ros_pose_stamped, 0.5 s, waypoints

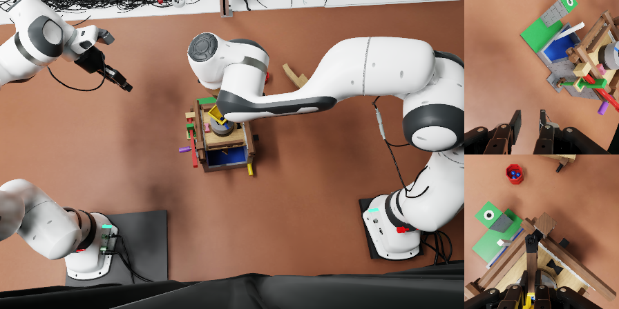R 347 11 281, 17 -16 -97, -70 -71 0, 12. L 433 351 273, -20 -50 -84, -58 -63 51, 27. Camera -165 28 1171, 35 -1 -94, -6 -100 -1
right_pose: {position: {x: 0.3469, y: 0.0112, z: 0.2807}, orientation: {x: 0.919, y: -0.376, z: 0.109, w: 0.044}}
right_gripper: {position: 0.0121}
left_pose: {position: {x: 0.4332, y: 0.3510, z: 0.2732}, orientation: {x: 0.903, y: -0.326, z: -0.007, w: 0.280}}
left_gripper: {position: 0.0269}

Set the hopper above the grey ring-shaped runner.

right_pose: {position: {x: 0.3466, y: 0.0116, z: 0.2802}, orientation: {x: 0.920, y: -0.377, z: 0.104, w: 0.042}}
right_gripper: {position: 0.0250}
left_pose: {position: {x: 0.4332, y: 0.3510, z: 0.2730}, orientation: {x: 0.903, y: -0.326, z: -0.006, w: 0.280}}
left_gripper: {position: 0.0266}
